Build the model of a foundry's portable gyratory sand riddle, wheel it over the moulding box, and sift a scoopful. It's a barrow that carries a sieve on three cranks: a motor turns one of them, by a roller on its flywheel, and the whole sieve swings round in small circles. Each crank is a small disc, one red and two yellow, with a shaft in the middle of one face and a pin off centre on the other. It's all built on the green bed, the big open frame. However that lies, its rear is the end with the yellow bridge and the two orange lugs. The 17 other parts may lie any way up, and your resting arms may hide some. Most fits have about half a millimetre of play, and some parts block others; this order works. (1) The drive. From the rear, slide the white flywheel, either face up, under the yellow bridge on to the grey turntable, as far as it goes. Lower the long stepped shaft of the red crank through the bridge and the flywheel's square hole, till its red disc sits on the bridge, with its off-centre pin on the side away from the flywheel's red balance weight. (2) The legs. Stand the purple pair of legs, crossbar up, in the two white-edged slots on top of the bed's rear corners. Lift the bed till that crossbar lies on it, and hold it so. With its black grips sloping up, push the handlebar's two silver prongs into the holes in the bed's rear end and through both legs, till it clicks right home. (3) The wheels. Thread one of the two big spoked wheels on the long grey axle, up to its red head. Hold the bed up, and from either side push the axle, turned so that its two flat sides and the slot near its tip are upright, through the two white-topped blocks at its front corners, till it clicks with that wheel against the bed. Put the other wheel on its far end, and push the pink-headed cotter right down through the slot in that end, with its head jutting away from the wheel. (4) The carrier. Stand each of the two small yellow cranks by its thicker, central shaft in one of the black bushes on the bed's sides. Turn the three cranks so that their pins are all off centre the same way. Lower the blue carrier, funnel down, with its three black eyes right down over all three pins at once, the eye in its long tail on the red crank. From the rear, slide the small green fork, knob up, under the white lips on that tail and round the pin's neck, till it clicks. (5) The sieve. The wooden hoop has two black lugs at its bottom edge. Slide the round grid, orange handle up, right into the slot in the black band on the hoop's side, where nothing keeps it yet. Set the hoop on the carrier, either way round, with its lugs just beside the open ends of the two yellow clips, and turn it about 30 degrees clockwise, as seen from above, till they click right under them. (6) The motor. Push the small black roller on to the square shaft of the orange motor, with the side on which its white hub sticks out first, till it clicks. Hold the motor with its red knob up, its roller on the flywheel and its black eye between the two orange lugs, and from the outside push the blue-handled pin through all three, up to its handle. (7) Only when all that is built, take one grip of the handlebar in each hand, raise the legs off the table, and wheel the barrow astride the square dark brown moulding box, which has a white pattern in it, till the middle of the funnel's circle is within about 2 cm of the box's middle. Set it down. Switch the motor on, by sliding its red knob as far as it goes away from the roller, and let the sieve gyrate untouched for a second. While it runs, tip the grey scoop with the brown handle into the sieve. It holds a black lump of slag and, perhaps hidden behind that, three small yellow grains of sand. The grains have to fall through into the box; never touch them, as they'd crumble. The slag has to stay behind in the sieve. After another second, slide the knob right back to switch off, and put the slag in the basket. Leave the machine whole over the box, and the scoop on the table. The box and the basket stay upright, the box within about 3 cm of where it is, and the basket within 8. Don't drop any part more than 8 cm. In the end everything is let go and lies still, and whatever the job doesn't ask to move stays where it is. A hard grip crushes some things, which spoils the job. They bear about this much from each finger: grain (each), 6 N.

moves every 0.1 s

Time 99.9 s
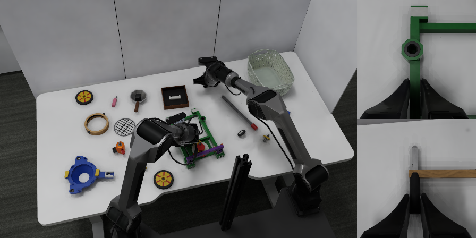C555 R530807515492587548599500515012 L497808444481587546593500537012

R500498500500500500488 L500500499500500500489
R500498500500500500488 L500500499500500501489
R500498500500500500488 L500500499500500501489
R500489500 L500496499
R500481500 L500492499
R500474500 L500488499
R500468501 L500484499
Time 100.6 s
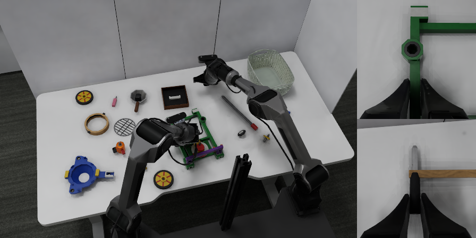C555 R530804515493588547599500515012 L497808444481587546593501536012

R499475501 L500482500
R500485501 L501482501
R500493500 L503483502502498498490
R500496500 L503483503502498498490
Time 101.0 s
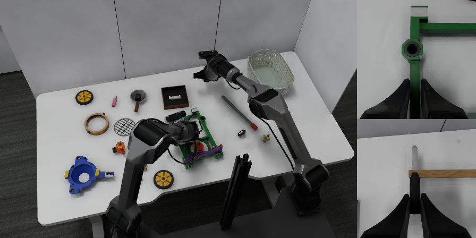C555 R530799515492587548599500515012 L496804443480587545593503535012

R500497500 L504483503502498498490
R500496500 L504483503502498498490
R500497500 L505485504502498497490
R500498500 L505486505502498497490
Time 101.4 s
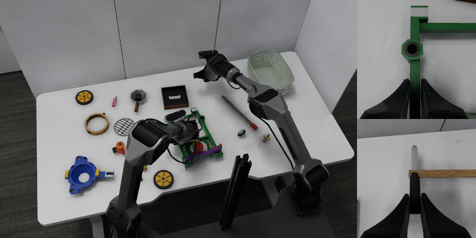C555 R530798515493588548599500515012 L496803442479587544593504535012

R500498501 L506488505502498497490
L505489505502498497490
L505489505503498497490
L505489505503498497490
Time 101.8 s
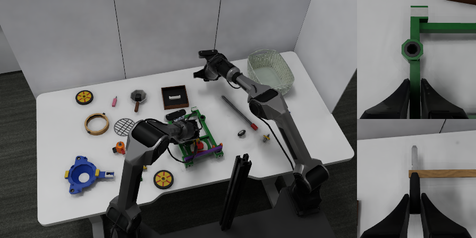C555 R530798515492587548599500515013 L496802443480587545593503536012

L504491505502498497490
L503494503
L502497501
hold
